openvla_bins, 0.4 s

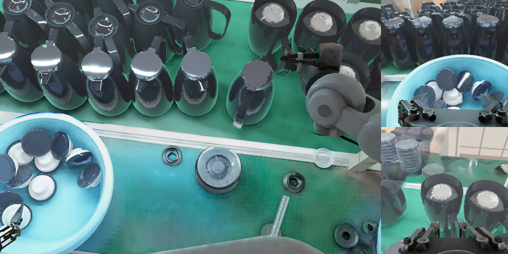R 248 -190 945, -3 -48 88, 100 -3 1, 27. L -411 167 851, 6 -57 82, 99 12 0, 89. Camera 1087, 0 -35 -94

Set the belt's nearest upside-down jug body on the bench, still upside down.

169 144 140 113 142 175 76 128 128 128 128 128 128 255
